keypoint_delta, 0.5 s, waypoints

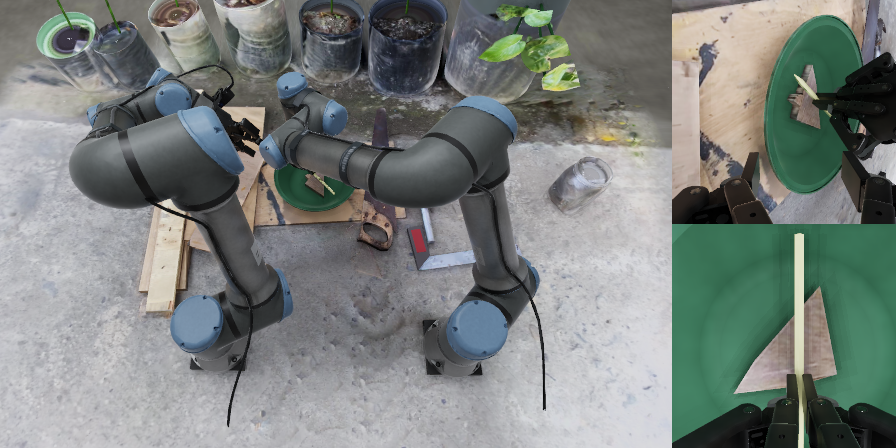R -68 1003 708, 12 98 -13, -74 0 -67, 5. L -219 925 724, 72 68 -14, 67 -73 -13, 60. Camera 1071, 1 89 46, 100 -1 0

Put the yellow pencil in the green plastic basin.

R502518500496500497504500503 L500500500503498500497505501
